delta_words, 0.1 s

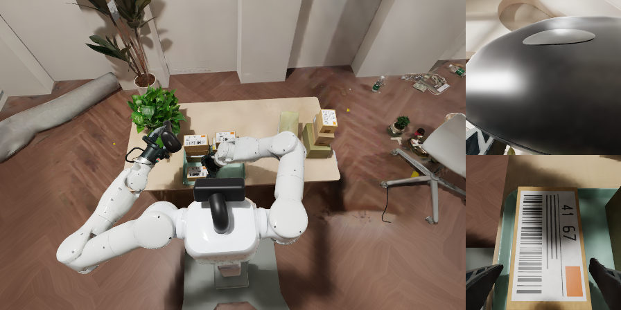R -166 1207 578, -56 83 -3, -6 0 100, 81. L -308 917 639, 47 -6 88, 49 85 -20, 50. Camera 1256, -1 87 49, 100 2 0

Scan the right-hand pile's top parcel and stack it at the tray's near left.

R right 30 up 28 away 3 tipaway 2 cw 6 tipright 5 open 1 L right 0 tipaway 0 close 46
